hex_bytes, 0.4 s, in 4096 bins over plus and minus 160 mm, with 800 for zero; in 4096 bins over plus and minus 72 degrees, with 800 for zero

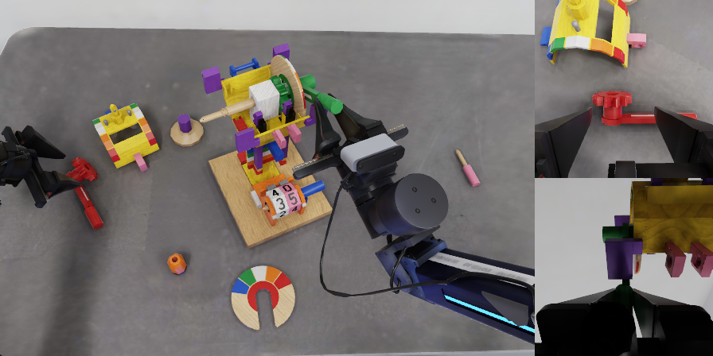R 89 420 367, -42 -23 88, -90 -1 -43, 18. L -351 629 384, 46 82 35, 58 2 -82, 67. Camera 700, 2 86 51, 100 -2 0

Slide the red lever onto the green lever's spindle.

800800800800800800FFF7BB7A986680081780D391
